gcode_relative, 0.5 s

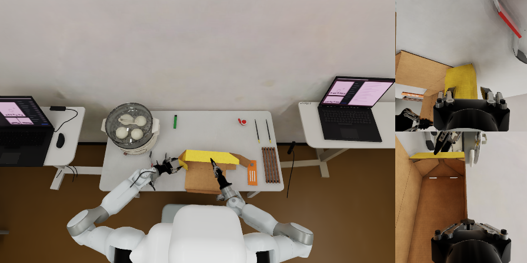R 477 -87 144, 89 45 0, 0 -1 100, 3. L 473 111 70, 47 -67 -57, 82 57 1, 59. Camera 58 -16 1413, 43 1 -90, 3 -100 0

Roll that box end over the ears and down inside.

T1 G91 G1 X0.0 Y0.0 Z0.0 A0.0 B0.0 C0.0 S0.0
T2 G91 G1 X-6.3 Y-13.8 Z0.2 A0.2 B0.0 C4.9 S59.7
